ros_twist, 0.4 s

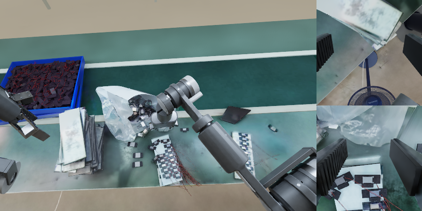R 590 29 56, 21 4 -98, 18 -98 0, 49. L 470 373 319, -5 -4 -100, -67 -74 6, 75. Camera 297 8 753, 50 6 -86, 3 -100 -5

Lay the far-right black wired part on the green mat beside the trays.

right_twist: {linear: {x: -0.023, y: 0.000, z: -0.025}, angular: {x: 0.00, y: 0.00, z: 0.00}}
right_gripper: {position: 0.051}
left_twist: {linear: {x: 0.000, y: 0.000, z: 0.000}, angular: {x: 0.00, y: 0.00, z: 0.00}}
left_gripper: {position: 0.075}
